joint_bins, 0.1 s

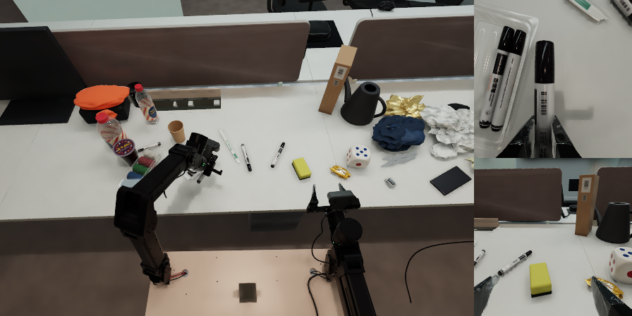R joints 3 0 -1 3 -1 0, 245 -285 161, 100 6 0, 6 -100 0, 88. L joints -20 101 77 -43 3 8, 382 146 82, 34 -19 -92, -49 -87 0, 16. Camera -145 14 969, 54 1 -84, -1 -100 -2

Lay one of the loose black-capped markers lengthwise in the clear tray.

128 128 128 128 128 128 255 143 135 137 122 137 153 0
